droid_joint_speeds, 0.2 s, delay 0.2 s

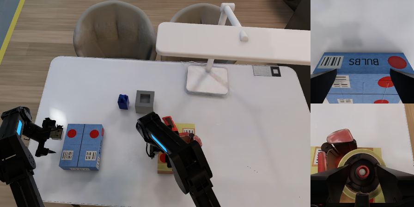R joints 33 151 117 -80 32 -49, 381 -115 153, -3 -62 -78, -100 1 3, 46. L joints 29 161 126 -65 20 121, 427 433 88, -1 -35 -94, 100 0 -1, 83. Camera 67 -26 1104, 49 2 -87, 3 -100 -1

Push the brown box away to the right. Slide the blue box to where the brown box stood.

[0.01, -0.14, 0.10, -0.23, 0.00, 0.01, 0.45, 0.00, 0.00, 0.00, 0.00, 0.00, 0.00, 0.00]
